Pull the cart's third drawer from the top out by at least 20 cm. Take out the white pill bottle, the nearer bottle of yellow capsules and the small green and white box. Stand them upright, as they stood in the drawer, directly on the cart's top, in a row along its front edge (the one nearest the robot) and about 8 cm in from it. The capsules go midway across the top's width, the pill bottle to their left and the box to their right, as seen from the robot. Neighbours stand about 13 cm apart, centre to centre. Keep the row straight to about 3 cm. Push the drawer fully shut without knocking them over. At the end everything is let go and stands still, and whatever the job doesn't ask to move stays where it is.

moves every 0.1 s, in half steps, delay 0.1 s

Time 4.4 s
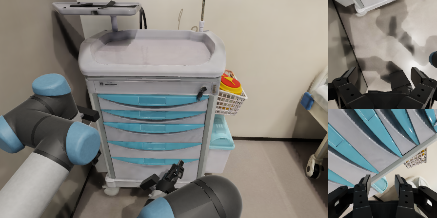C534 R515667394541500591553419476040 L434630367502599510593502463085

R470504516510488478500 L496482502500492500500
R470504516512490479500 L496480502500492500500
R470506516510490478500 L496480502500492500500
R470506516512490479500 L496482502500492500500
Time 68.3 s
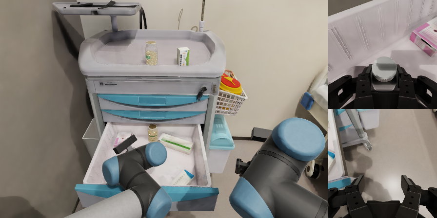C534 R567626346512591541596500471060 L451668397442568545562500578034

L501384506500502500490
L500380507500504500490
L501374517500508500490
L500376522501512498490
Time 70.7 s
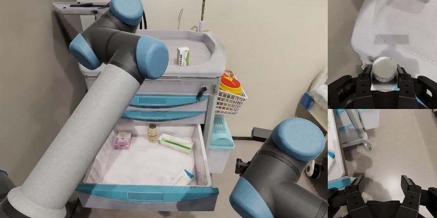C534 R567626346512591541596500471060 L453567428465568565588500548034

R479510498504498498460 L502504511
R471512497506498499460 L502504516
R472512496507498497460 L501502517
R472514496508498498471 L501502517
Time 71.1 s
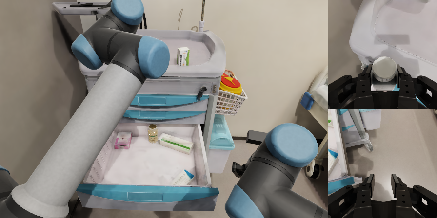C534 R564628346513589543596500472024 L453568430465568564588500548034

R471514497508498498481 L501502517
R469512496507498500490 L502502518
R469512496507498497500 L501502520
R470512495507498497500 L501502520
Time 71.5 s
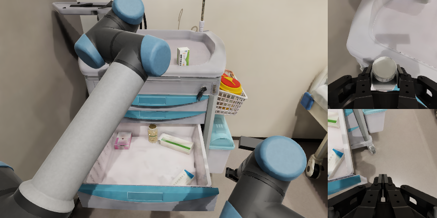C534 R559630345513587547596501473001 L453568433465568564588500548034

R469514496507498497500 L501502517
R469514496508498498499 L501500517
R469514496508498498499 L501502517
R472512496508500498499 L499502519
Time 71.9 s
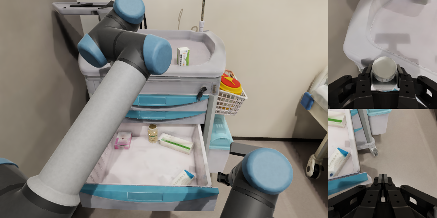C534 R553633345514585551596500474001 L453569436465568564588500548034

R470512495506500499499 L501502517
R470514495507498497499 L502502518
R469514496507498497499 L502502518
R471514497508498498499 L501502520
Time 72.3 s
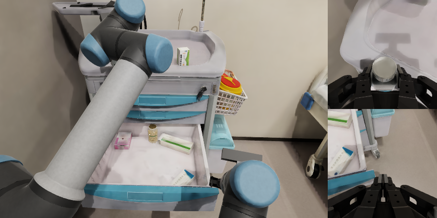C534 R548635344514583555597500474001 L454569439465568564588500548034

R471512497507498500499 L499502519
R472514496506498499499 L499502519
R470514495507498497499 L501502517
R470514495507498497499 L502502518
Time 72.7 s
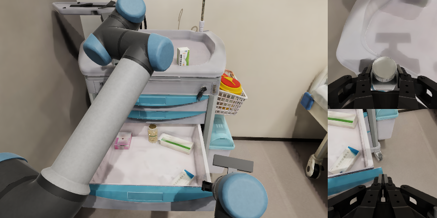C534 R543637343514580558597501475001 L453569442465568564588500548034

R471514497508498498499 L502502518
R471514497506498499499 L501502520
R471516497506498499499 L499502519
R471516497506498499499 L499502519
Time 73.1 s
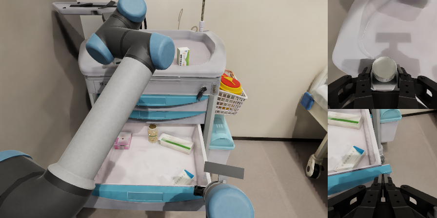C534 R538639343515577562597501476001 L454570445465568564588500548034

R471516497507498497499 L501502517
R471516497507498497499 L502502518
R471516497507498497499 L502504518
R471516497506498499499 L501502520
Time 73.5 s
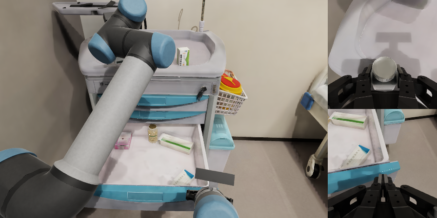C534 R533642342515574566597500477001 L454570448465568564588500548034

R471516497506498499499 L499502519
R471516497506498499499 L499502519
R471518497507500497499 L501504517
R472518496507500497499 L502504518
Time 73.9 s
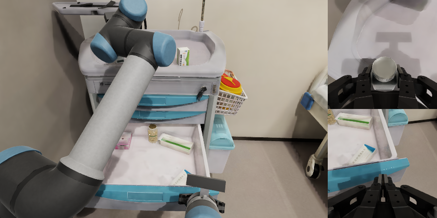C534 R528644342515571569598500478001 L454570451465568564588500548034

R473518497506498499499 L502504518
R482512498 L501504513
R484512499503498499499 L501504510
R482514498 L501504510
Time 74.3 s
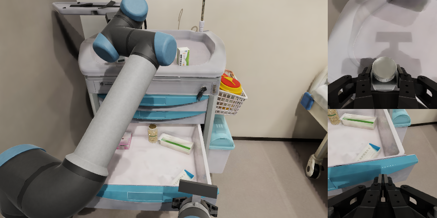C534 R524646341515569571598500479001 L454571454465568564588500548034

R482516498504500498499 L499506512
R484514499 L501506510
R487514498504498498499 L499506509
R487514498 L501508510
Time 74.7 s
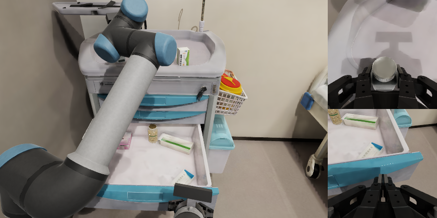C534 R521648341516567573598500479001 L454572455465568564588500548034

R488512497503498499499 L500508507
R489512498 L501508506
R491512499 L501508506
R493512500503500499499 L499506504
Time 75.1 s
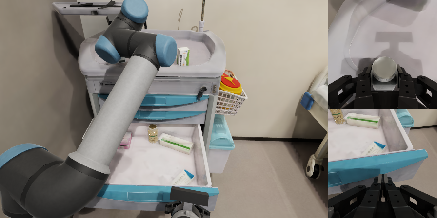C534 R519650341515566574598500479001 L454573456465568564588500548034

R493510500 L501508506
R494510498 L499508504
R494510498 L499506504
R496510499 L499506504
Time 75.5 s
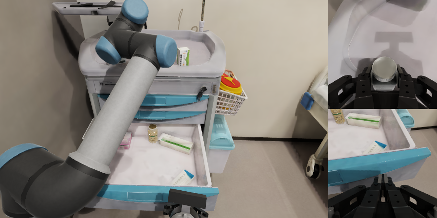C534 R518652341516565575598500479001 L454573457465568565588500548034

R496508499 L501504503
R498508499 L501506503
R498508499 L501506503
R498508499 L501504503
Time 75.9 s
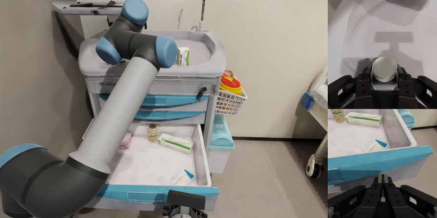C534 R518653340516565575598500479001 L454574457465568564588500548034

R498508499 L499502502
R498508499 L499504502
R498508499 L499504502
R497508501
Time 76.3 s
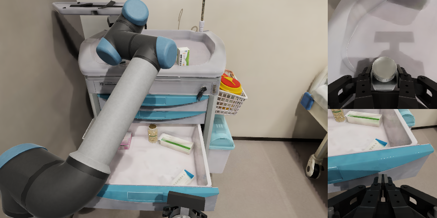C534 R517654340516565575598500479001 L454575458465568564588500548034

R497508501 L500500500
R498508499 L500502500
R498508499
R498508499
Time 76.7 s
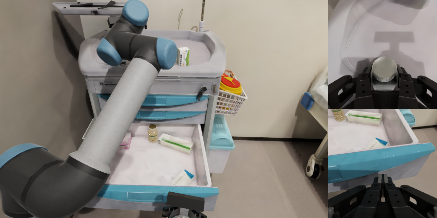C534 R517655340516565575598500479001 L454575458465568564588500548034

R498504499
hold
hold
hold
L500500500500500500524
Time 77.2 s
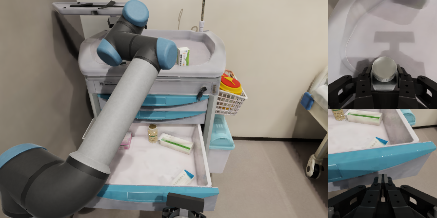C534 R517655340516565575598500479001 L454575458465568564588500548034

L500500500500500500524
L500498500500500500524
L501498498500500500517
L502498497
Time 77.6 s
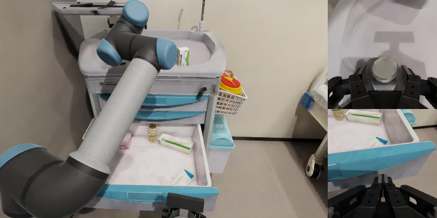C534 R517655340516565575598500479001 L454575458465568564588500548056

L503498495
L507492490
L508486484
L518470466
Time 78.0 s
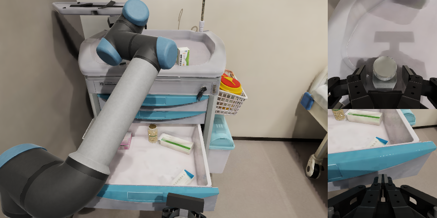C534 R517655340516565575598500479001 L455575457465568564588500548058

L528456451
L528448437
L520448434
L512450431
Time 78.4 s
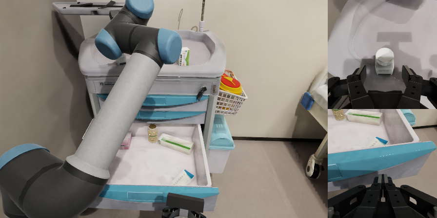C534 R517655340516565575598500479001 L459568448465568564588501548058

L510448430
L505466456
L503482481
hold
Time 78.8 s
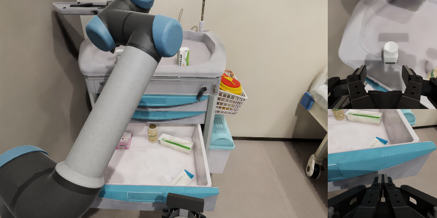C534 R517655340516565575598500479001 L460560438465568564588500548058

hold
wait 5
R501500513
R501500524
R501500532
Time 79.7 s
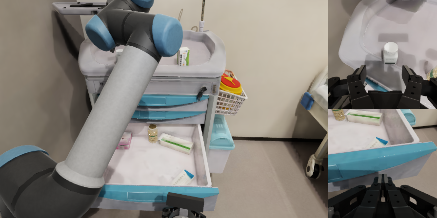C534 R517655341516565575598500480001 L460560438465568564588500548058

R501500532
R502498533
R501496534
R501496534
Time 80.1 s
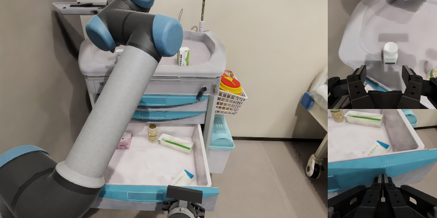C534 R517656347516565574598500480001 L460560438465568564588500548058

R501496534
R501496534
R501496534
R501496534
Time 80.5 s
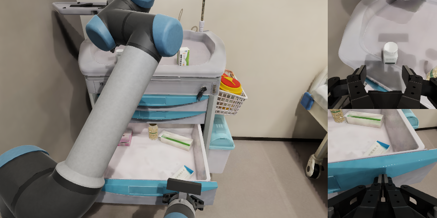C534 R517656353516565575598500480001 L460560438465568564588500548058

R501496534
R501496534
R501496534
R501496534
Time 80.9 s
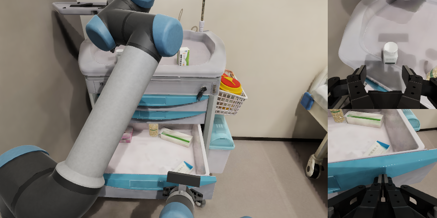C534 R518656359516565575598500479001 L460560438465568564588500548058

R501496534
R501496534
R501496534
R501496534
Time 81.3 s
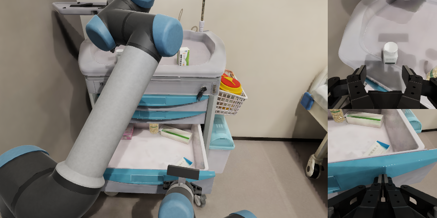C534 R518656364516565575598500479001 L460560438465568564588500548058

R501496534
R501496534
R501496534
R500496536
